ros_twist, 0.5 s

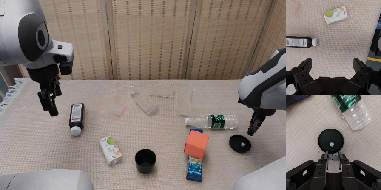R 340 -388 107, 0 -1 -100, 79 -62 1, 19. L 326 290 282, 0 0 -100, -99 -14 0, 85. Camera -156 42 725, 75 -3 -66, -4 -100 0

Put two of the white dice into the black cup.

right_twist: {linear: {x: 0.000, y: -0.001, z: 0.042}, angular: {x: 0.00, y: 0.00, z: 0.00}}
right_gripper: {position: 0.000}
left_twist: {linear: {x: 0.001, y: 0.002, z: -0.002}, angular: {x: 0.00, y: 0.01, z: 0.00}}
left_gripper: {position: 0.085}
